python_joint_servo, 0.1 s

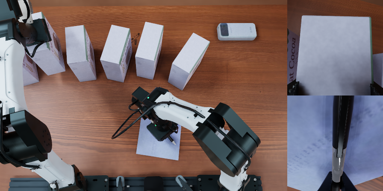R joints 47 112 67 -61 -2 7, 178 -54 21, -22 -19 -96, 64 -77 1, 10. L joints 14 108 103 -51 0 0, 469 371 228, 53 13 -84, 26 -97 1, 61. Camera 33 26 911, 31 0 -95, -1 -100 -1
right.servo_j([0.823, 1.963, 1.162, -1.065, -0.027, 0.121])
right.gripper.move(0.010)
left.servo_j([0.238, 1.886, 1.790, -0.895, 0.004, -0.006])
left.gripper.move(0.061)

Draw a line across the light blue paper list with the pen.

right.servo_j([0.814, 1.816, 1.240, -1.229, -0.041, 0.064])
right.gripper.move(0.000)
left.gripper.move(0.020)
